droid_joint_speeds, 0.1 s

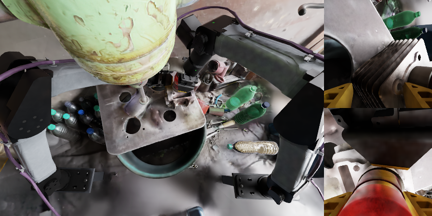R joints 35 125 111 -65 -13 -52, 360 -64 110, 1 29 -96, 100 -4 0, 46. L joints -34 123 82 -9 28 -31, 391 -3 61, 19 -70 -68, -30 -70 64, 51. Camera 47 -7 590, 39 3 -92, 3 -100 -2

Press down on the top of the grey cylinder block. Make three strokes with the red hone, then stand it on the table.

[0.00, -0.01, -0.03, 0.02, 0.00, 0.00, 0.99, 0.01, -0.01, -0.01, 0.00, 0.00, 0.01, 0.47]
